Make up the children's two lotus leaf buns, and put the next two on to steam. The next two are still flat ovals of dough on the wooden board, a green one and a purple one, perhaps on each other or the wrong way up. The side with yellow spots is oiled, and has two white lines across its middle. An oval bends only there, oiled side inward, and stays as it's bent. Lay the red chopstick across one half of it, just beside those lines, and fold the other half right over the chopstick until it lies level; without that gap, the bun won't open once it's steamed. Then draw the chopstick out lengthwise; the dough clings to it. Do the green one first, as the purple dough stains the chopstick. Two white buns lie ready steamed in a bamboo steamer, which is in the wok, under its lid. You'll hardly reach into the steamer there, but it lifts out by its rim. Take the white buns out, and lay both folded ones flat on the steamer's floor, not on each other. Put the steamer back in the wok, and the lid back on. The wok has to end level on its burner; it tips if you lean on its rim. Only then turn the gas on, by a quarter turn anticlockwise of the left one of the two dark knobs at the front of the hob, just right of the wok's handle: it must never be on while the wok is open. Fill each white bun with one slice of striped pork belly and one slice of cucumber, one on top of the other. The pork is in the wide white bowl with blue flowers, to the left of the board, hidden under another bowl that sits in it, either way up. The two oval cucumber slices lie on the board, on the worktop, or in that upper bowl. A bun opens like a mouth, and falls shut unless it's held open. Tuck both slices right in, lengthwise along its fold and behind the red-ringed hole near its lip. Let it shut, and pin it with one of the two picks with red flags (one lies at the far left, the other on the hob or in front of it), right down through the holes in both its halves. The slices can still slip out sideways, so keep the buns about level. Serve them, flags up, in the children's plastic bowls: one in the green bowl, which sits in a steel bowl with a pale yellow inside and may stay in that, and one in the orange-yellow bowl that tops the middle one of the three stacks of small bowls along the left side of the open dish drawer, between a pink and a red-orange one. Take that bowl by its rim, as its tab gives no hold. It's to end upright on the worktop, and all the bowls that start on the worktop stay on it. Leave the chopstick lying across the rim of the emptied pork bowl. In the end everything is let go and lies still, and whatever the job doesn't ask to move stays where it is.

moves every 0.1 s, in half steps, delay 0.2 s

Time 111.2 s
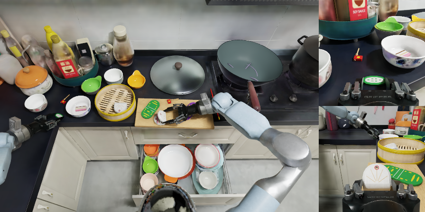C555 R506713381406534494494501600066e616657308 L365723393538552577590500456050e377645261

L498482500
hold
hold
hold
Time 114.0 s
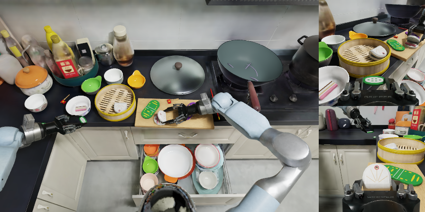C555 R506713381406534494494501600066e616657308 L415702372568549554562500422050e386630249

L562498495502514502490
L576500491500518500490
L548502496500512500490
L548502496500512500490
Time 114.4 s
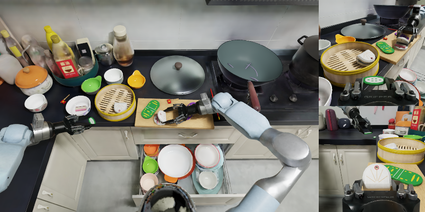C555 R506713381406534494494501600066e616657308 L427701370574549547554500416050e388628251

L562502497500514500490
L576502493500516500490
L548502496500510502490
L548504500500512502490
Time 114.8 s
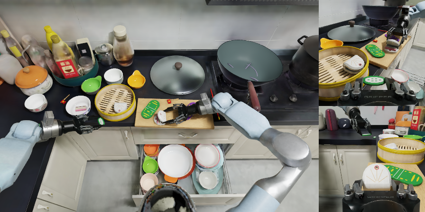C555 R506713381406534494494501600066e616657308 L438701369577548541547500412050e388628254

L563504505502516500490
L575504504502518500490
L546506502500510500490
L547506508500510500490
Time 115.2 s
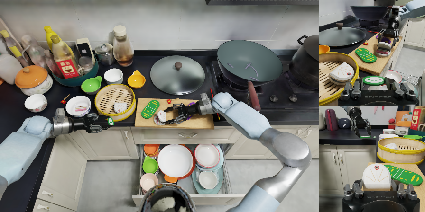C555 R506713381406534494494501600066e616657308 L450702369581548534538500408050e389627260

L559506513500514500490
L574506516502518500490
L545504510502510500490
L543506514500510500490
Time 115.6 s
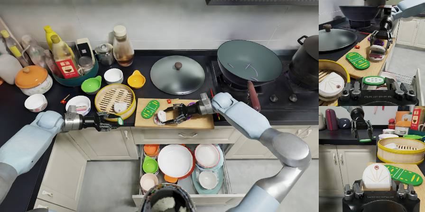C555 R506713381406534494494501600066e616657308 L461702371584548526530501404050e391627268

L558508523500514500490
L570510524500518500490
L542508516500510500490
L542508518500510500490
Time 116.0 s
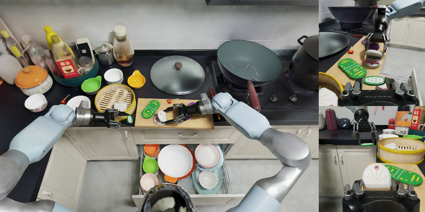C555 R506713381406534494494501600066e616657308 L472704374586547518521500402050e395628278

L556508525502514500490
L571510526502518500490
L542506518500510500490
L542512516500508500490
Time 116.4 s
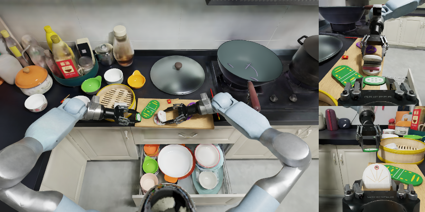C555 R506713381406534494494501600066e616657308 L483705378588547511512501401050e400629288

L556516519502510498490
L566520516500512500490
L563526511
L565530506
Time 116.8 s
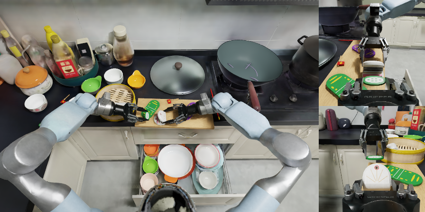C555 R506713381406534494494501600066e616657308 L493708381588547505505501400050e406630297

L552528501
L538518499
L532510501
L526506500
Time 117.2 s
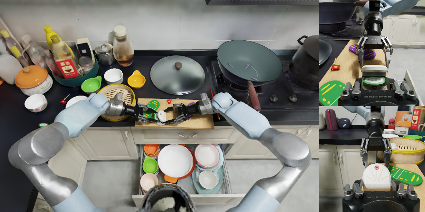C555 R506713381406534494494501600066e616657308 L503713382588547504505501400050e412631303

L518504498
L508502501502500498514
L504502500500500498511
L502502500500500500509
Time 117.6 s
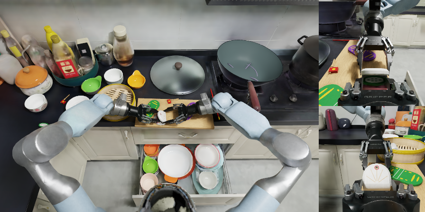C555 R506713381406534494494501600066e616657308 L506713382588547504504501400050e413631304

hold
hold
hold
hold
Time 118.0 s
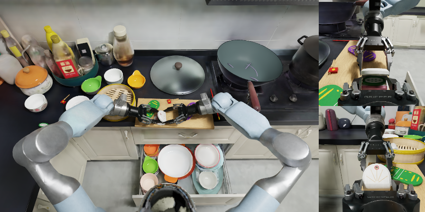C555 R506713381406534494494501600066e616657308 L506714382588547505505501400058e412631303

L476488498
L454478498
L444474503
L468486503
L456476500
L433462496498502500500
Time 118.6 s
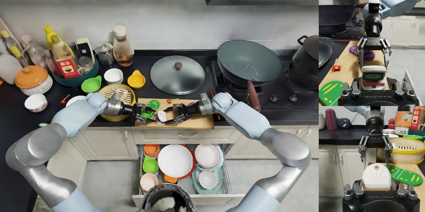C555 R506713381406534494494501600066e616657308 L498709381588547504504501400058e409631300

L448470506
L483490508
Le492504497
hold
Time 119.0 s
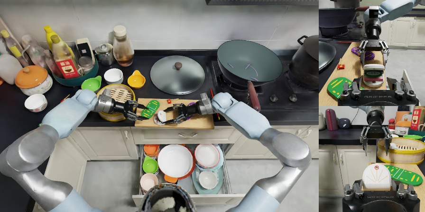C555 R506713381406534494494501600066e616657308 L491704381589546504504501400058e406631297

hold
hold
hold
hold
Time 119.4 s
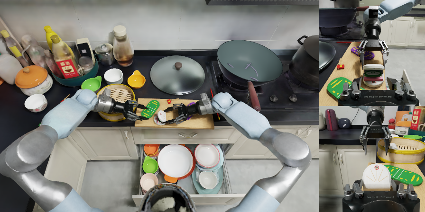C555 R506713381406534494494501600066e616657308 L490705381588547503503501400058e407631299

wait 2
L515526507501506508508
L529552514499510516508
L529546510499510514505
L527530508501506510500
L529524508501504506500
L534518503
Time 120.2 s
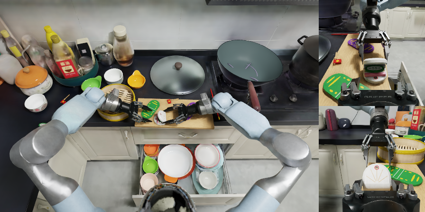C555 R506713381406534494494501600066e616657308 L495713383584555499498501400065e412632304

L530514501
L518504500
L508502499
L502500500500500500460
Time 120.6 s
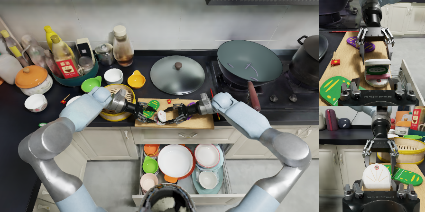C555 R506713381406534494494501600066e616657308 L501716383583556497497501400065e416632307

L502498500500500500460
L502498500500500500460
L502498500500500500463
L502498498500500500475
